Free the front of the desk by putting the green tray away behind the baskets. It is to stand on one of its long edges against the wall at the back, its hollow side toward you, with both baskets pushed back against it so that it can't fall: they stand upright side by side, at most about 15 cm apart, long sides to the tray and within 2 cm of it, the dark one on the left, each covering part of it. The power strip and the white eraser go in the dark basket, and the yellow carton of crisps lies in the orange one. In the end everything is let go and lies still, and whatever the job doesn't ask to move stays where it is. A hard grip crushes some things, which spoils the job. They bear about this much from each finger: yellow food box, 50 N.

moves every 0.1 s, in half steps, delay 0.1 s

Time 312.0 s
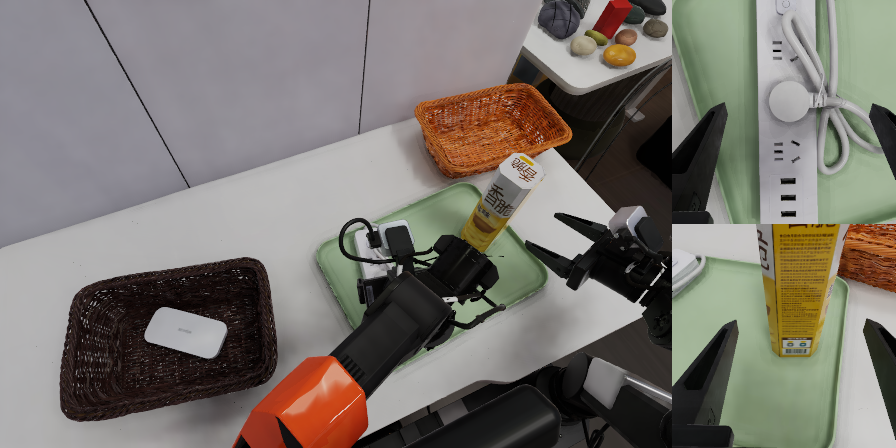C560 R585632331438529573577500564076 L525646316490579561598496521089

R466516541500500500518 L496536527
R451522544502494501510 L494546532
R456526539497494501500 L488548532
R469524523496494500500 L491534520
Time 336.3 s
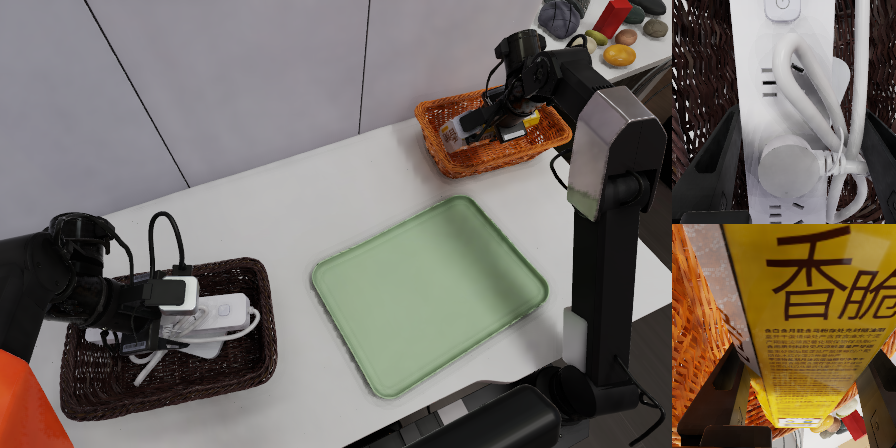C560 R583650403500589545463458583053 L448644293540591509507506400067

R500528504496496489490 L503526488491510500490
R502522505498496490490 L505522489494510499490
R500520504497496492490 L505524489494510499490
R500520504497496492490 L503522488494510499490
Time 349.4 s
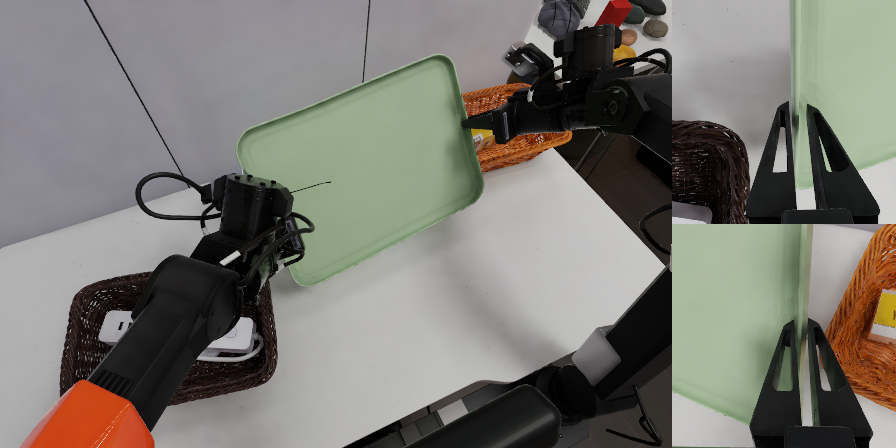C560 R555616375432557546568524569007 L478625327502571570594476522010

R444488556520496514494 L446488559523496513490
R461500533512496508494 L464498536514494508490
R461508528510498507494 L463508533512496508490
R455510535514500508494 L450510543516498509490
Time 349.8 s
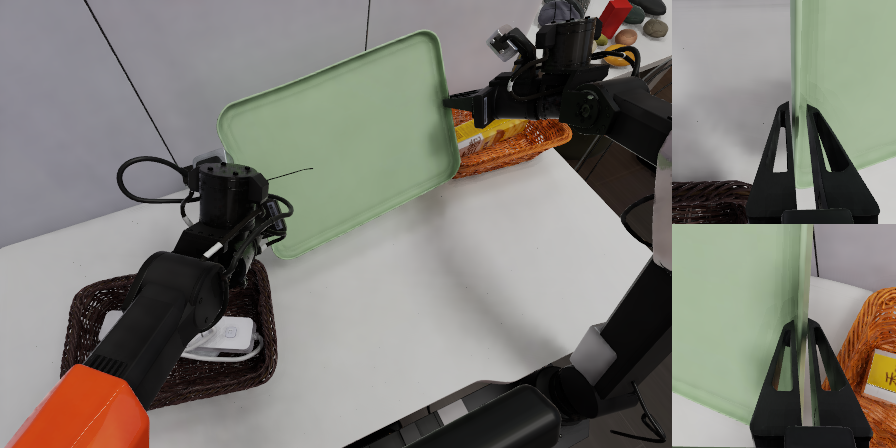C560 R548613384428546552566519573007 L471623336496561579596479520010

R440510539517498512494 L439510551519498511490
R458514525510498507494 L458512534513498506490
R461522522508500506494 L457520531511498505490
R454524523511500509494 L447524539514500508490
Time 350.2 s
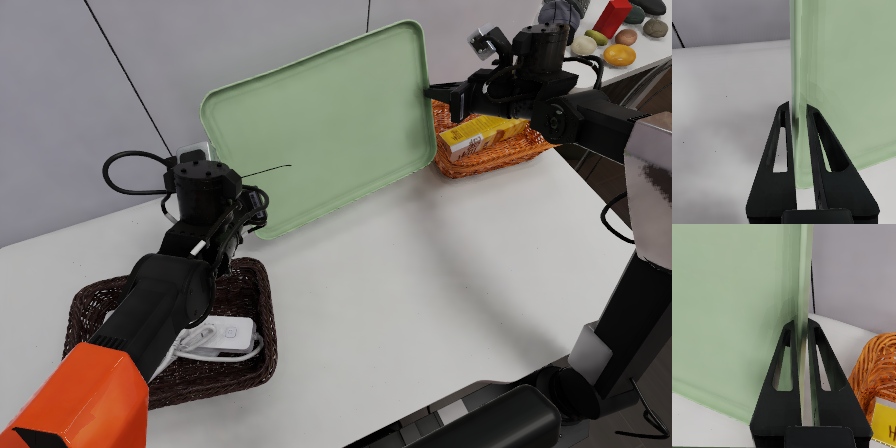C560 R540613390426536557565515574007 L462624344494551586597483517010

R443528524515500511494 L435524545516500509490
R459528517508500506494 L456526528508498506490
R459534512506502505494 L454530527508500506490
R454534514510502507494 L445530534512502508490
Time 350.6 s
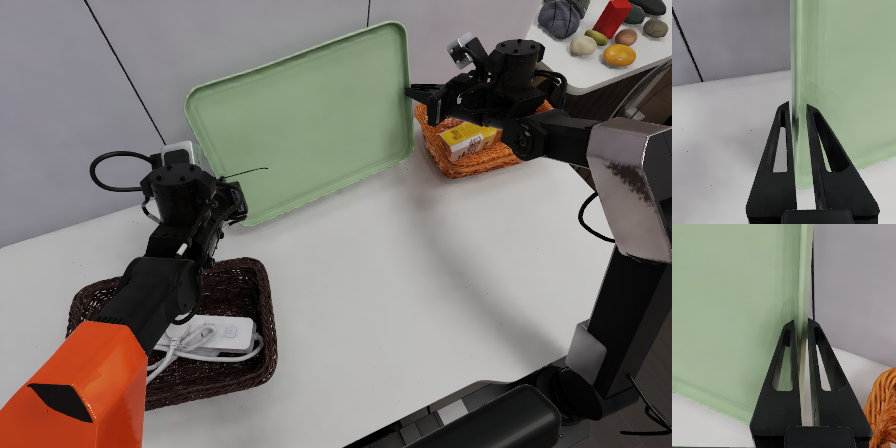C560 R533616395426526562566512574007 L453627351493542590598487514010

R442538515514502508494 L435534541514502508490
R443546518511502509494 L436542539512502508490
R443548518511502509494 L436544539512502508490
R452546513508502506494 L448540531508500506490
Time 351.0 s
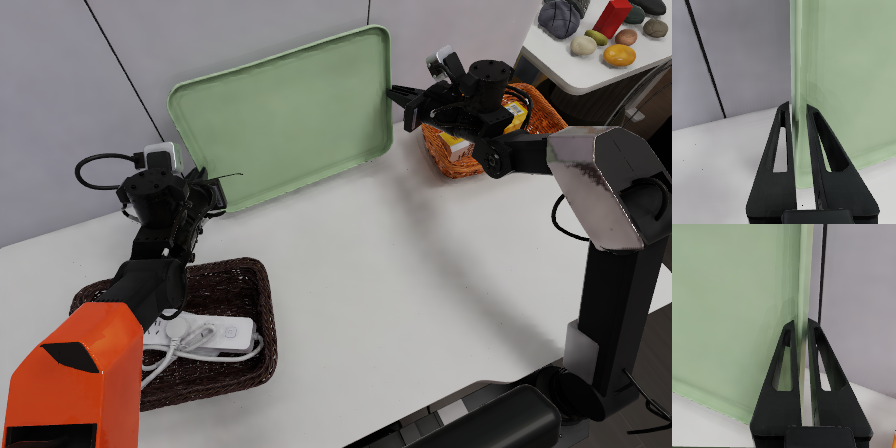C560 R524621399427513567568507573007 L442631359494531595599492509010

R458544514505502504494 L456536528506500505490
R465536515505502504494 L461528526506500505491
R466530511505500504494 L467522524507500503491
R472526509503498503494 L474520519505500503491
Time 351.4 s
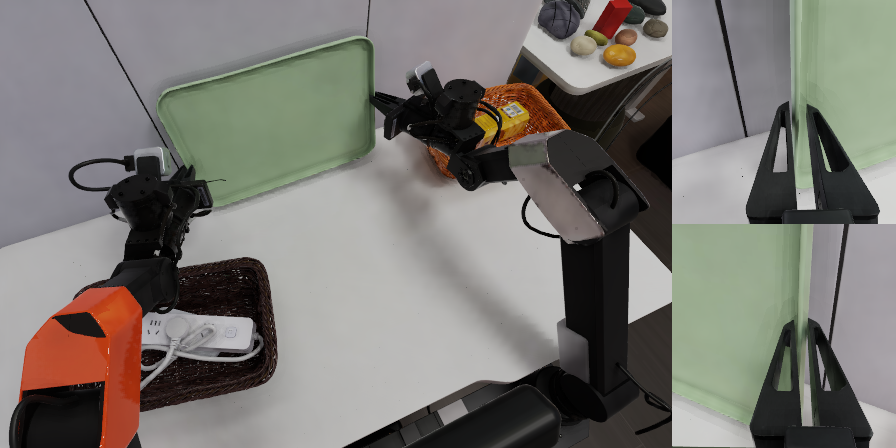C560 R518626401428508569569506572007 L435636364495526596600494507010

R480522511 L481518518
R484518510 L486514516
R487516509 L489510515
R487514509 L490510513
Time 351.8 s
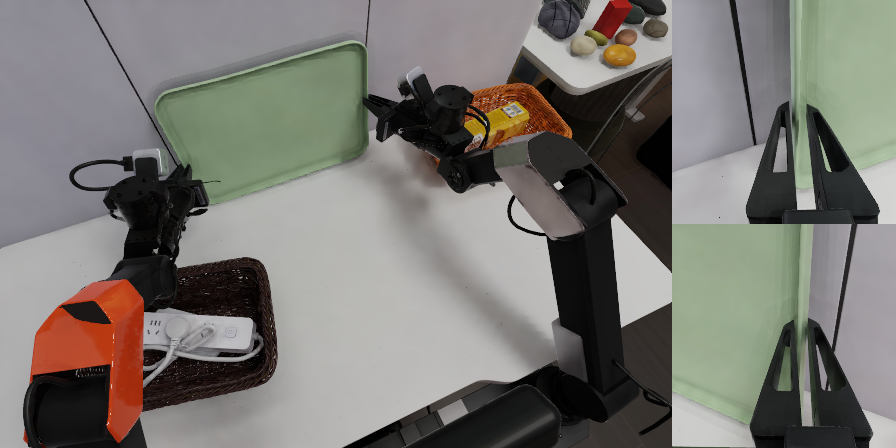C560 R516629404428507569569505572007 L433638367495525597600495506010

R487516509 L491512511
R487518509 L491516511
R489518506 L491516509
R492516503 L494514504
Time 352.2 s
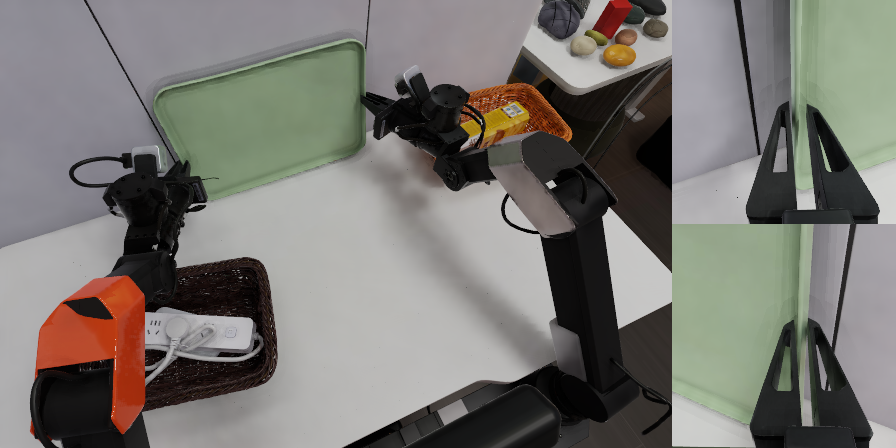C560 R515629406428505569569506572007 L431638369495523597600496506010

R494514499 L496512500
R494512499 L497510501
R495512497 L498510499
R495512497 L496510498
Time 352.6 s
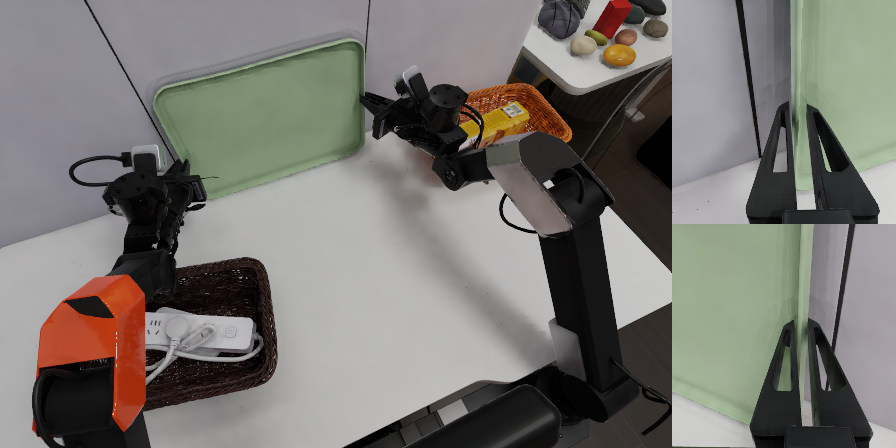C560 R515630406428505569569506572007 L431638370495523597600496506010

R495510497 L498510499
R495508497 L498508499
R495506497 L498508499
R495506496 L500506500
R495504496 L500504500
R495502496 L500504500
R497502497 L500504500
R496502498 L500504500
R496502498
R497502497
R496502498
R496502498
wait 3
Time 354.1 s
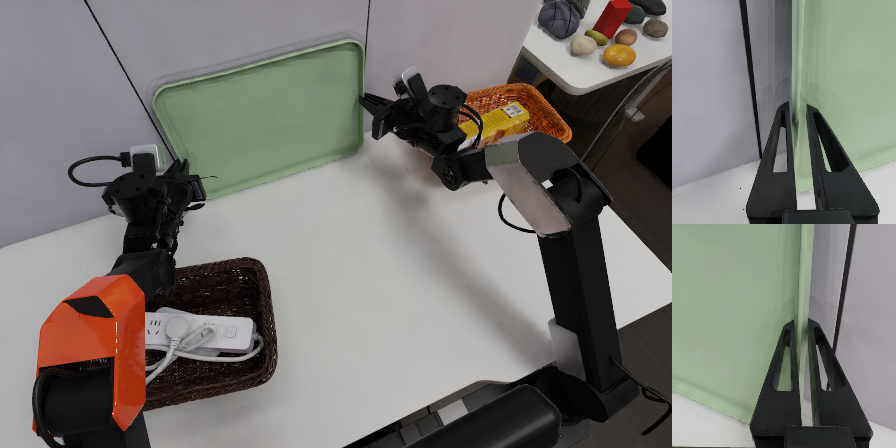C560 R514630406428506569569506572007 L431638370495523597600495506010

hold
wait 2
R500498500502502501526 L500502500500500500523
R500498500502502501526 L500502500500500500523
R504496502502502501519 L500500500499500502517
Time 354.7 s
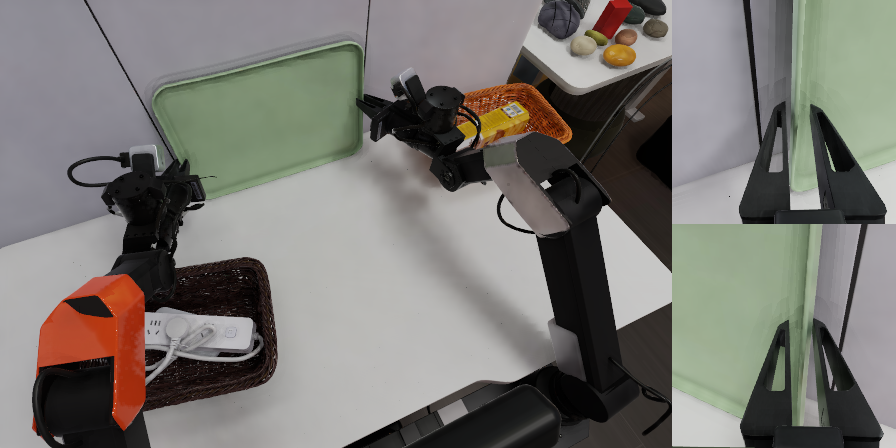C560 R511631404426506567567506574029 L430640370495524597600495507029

R518494513 L500490500
R517494512 L500486500
R516494509 L500490500
R508496506 L500492500
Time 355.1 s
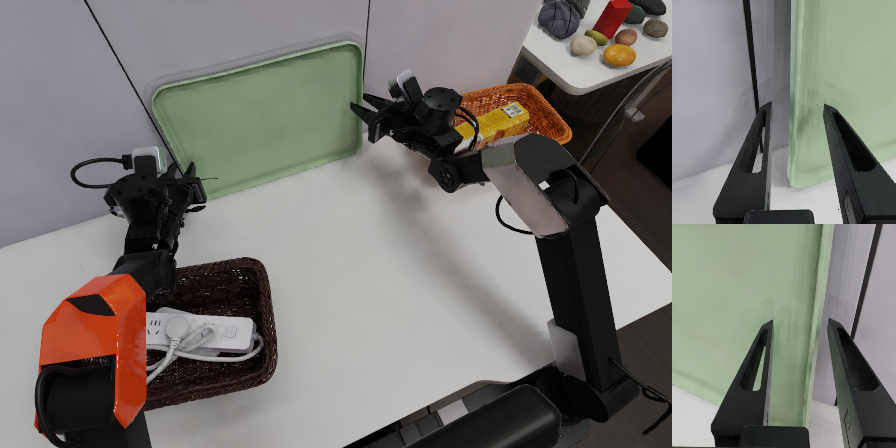C560 R513631405427506568568506573032 L430640370495525597600495507031

R527496484497504503500 L502488472501498498500
R550496463494508504500 L504482443500496496500
R560490455492510503500 L506474430500496496500
R555480466485516509500 L508466431497490488500
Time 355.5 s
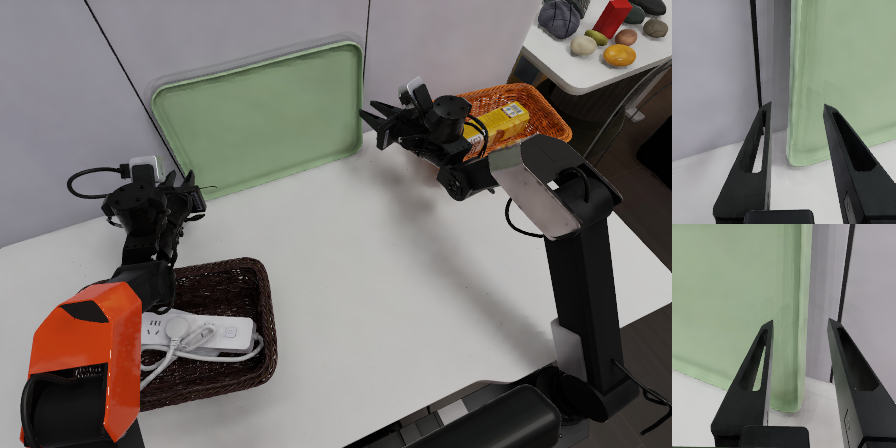C560 R520634400429509570571510570032 L431640362494527596599493508031

R548480476478522514500 L510466434495482478500
R541486482475524515500 L515468439492480474500
R536492484474524512500 L521472446491482476500
R535492485474524512500 L520472443491480476500
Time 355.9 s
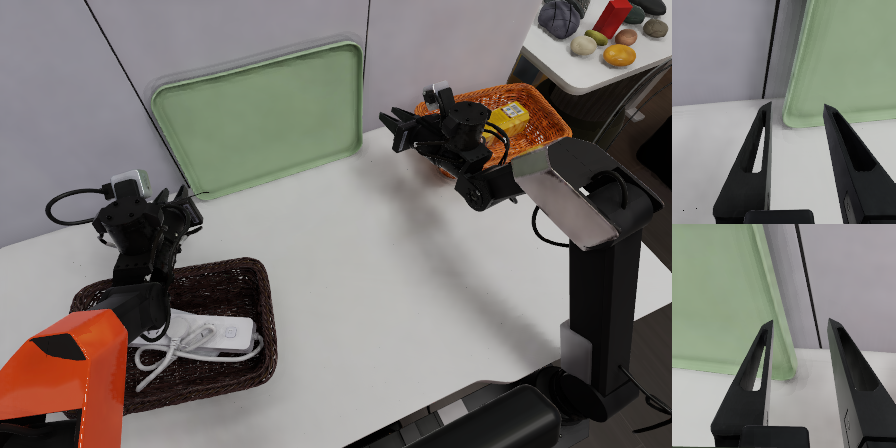C560 R529633397441516579580528553032 L432636350485534593595478524031

R534490485474524514500 L519474440489480475500
R536490484474524514500 L520476432491482476500
R539490483474522512500 L518474427491480476500
R524490487486512507500 L514480451496488485500
